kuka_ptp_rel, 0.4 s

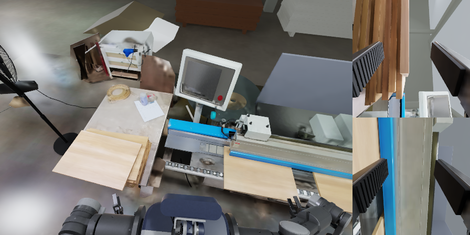R joints -55 35 -70 -86 -71 127 75, 280 -678 170, 99 11 4, -4 0 100, 58. L joints 111 64 -13 -91 97 111 150, 203 415 136, 89 46 2, -3 0 100, 59. Camera -54 42 1288, 63 3 -78, 8 -100 2

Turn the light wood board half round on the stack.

R: GRIP(59.6)
L: PTP_REL {A1 -0.23, A2 2.71, A3 -0.24, A4 0.68, A5 -0.73, A6 0.81, A7 2.53}
L: GRIP(59.7)
